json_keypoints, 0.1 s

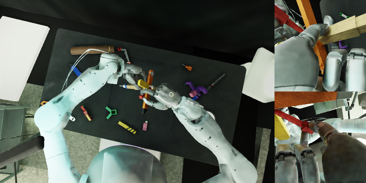R 404 -9 308, -9 84 -54, -82 -37 -43, 10, tips -44 -87 194, -43 -105 195, -27 -79 96, -7 -82 91, 12 -87 82. L 448 -4 226, -72 -51 -47, 66 -30 -69, 14, tips -46 84 191, -50 112 194, -26 78 96, -7 82 92, 11 86 82. Camera 381 10 1287, 4 1 -100, 16 -99 0
{"right": {"points": [415.1, -109.0, 373.1, 416.1, -2.9, 314.9, 391.5, -14.1, 301.9], "thumb": [-43.8, -87.5, 193.6], "index": [-43.0, -104.6, 195.2], "middle": [-27.1, -78.7, 95.9], "ring": [-6.6, -81.7, 91.3], "little": [12.3, -87.0, 82.0]}, "left": {"points": [534.5, 57.5, 283.1, 459.5, -8.8, 214.7, 436.8, 1.5, 238.2], "thumb": [-45.9, 84.2, 191.1], "index": [-49.5, 112.1, 194.2], "middle": [-26.4, 78.4, 96.5], "ring": [-7.0, 81.6, 91.7], "little": [11.3, 86.2, 82.2]}}

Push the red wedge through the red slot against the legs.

{"right": {"points": [420.1, -110.5, 371.9, 417.8, -7.5, 309.5, 401.1, -14.8, 301.3], "thumb": [-43.8, -87.4, 193.7], "index": [-43.0, -104.5, 195.2]}, "left": {"points": [533.4, 56.6, 284.0, 453.0, -7.3, 221.1, 439.8, -1.1, 234.8], "thumb": [-46.0, 83.4, 191.5], "index": [-49.3, 111.5, 194.0], "ring": [-7.0, 81.6, 91.8]}}
